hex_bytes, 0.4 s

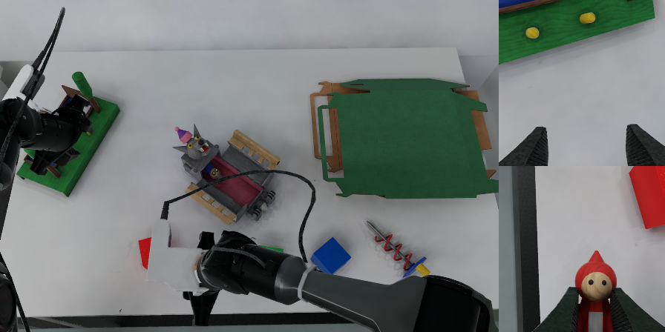R -106 779 136, -36 93 3, 3 -2 100, 21. L -314 707 378, 9 93 36, 53 -35 77, 47. Camera 850, -1 91 42, 100 1 0

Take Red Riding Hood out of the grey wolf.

7987EC95C8048167E3FFF6EC69580A7E677C4867E9
